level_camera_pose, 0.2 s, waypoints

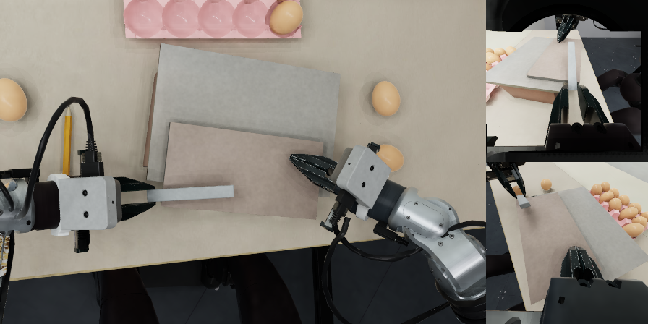R 262 607 5, -69 60 41, 50 -1 86, 0. L 76 614 -36, 94 33 4, 5 -2 -100, 14. Camera 699, 30 95 1, 95 -30 0
R566652251431560541550499586000 L519653241594533504505498400014

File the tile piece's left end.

R566654250432562539550501586000 L520655236594535498500496400000
